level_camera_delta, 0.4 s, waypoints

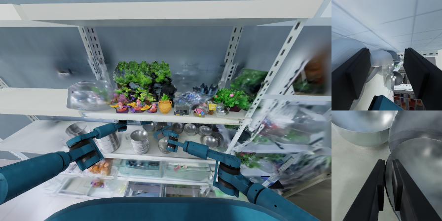R -62 666 624, -38 62 69, 82 -12 56, 8. L -55 562 701, 87 27 41, 32 -95 -7, 39. Base. Camera 712, 0 58 81, 100 0 0

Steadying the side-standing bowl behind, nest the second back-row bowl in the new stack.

R502484483501499501492 L500500500500500500501 B500500500
